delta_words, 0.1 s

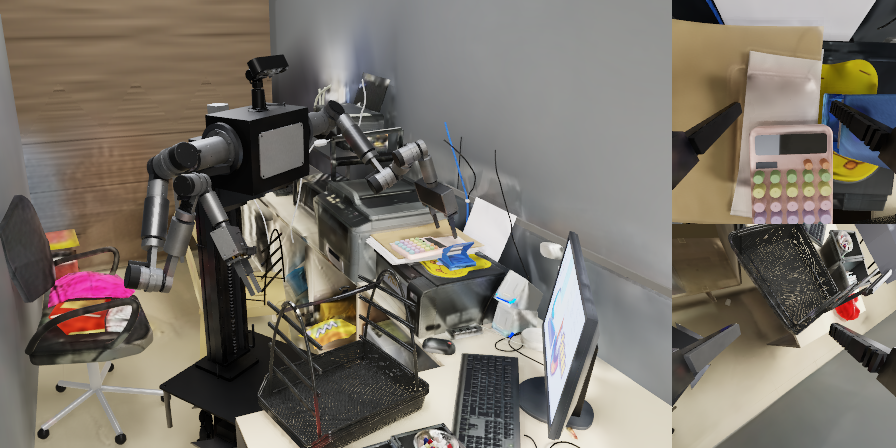R -210 702 1433, 46 82 -35, -4 -37 -93, 92. L 362 714 1901, 33 93 16, 43 1 -90, 92. Camera 964, 0 34 94, 100 0 0

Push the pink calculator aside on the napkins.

R right 0 tipaway 0 L right 1 down 1 near 4 ccw 1 tipright 1
